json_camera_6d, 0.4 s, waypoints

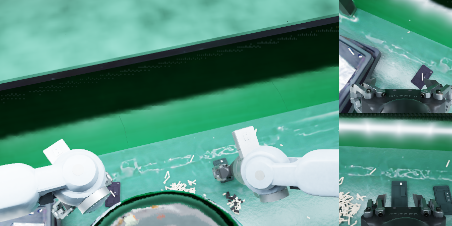R 152 148 1060, -13 13 98, 95 -26 16, 56. L -205 208 948, -16 34 93, 78 -54 33, 101. Camera 1021, 0 -52 -85
{"right": {"position": [0.152, 0.148, 1.060], "rotation": [-0.275, -0.957, 0.090, 0.953, -0.259, 0.160], "gripper": 0.056}, "left": {"position": [-0.205, 0.208, 0.948], "rotation": [-0.609, -0.774, 0.175, 0.777, -0.537, 0.328], "gripper": 0.101}}

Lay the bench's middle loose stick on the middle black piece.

{"right": {"position": [0.152, 0.148, 1.060], "rotation": [-0.274, -0.958, 0.089, 0.953, -0.258, 0.160], "gripper": 0.056}, "left": {"position": [-0.213, 0.207, 0.933], "rotation": [-0.607, -0.775, 0.174, 0.778, -0.537, 0.326], "gripper": 0.103}}
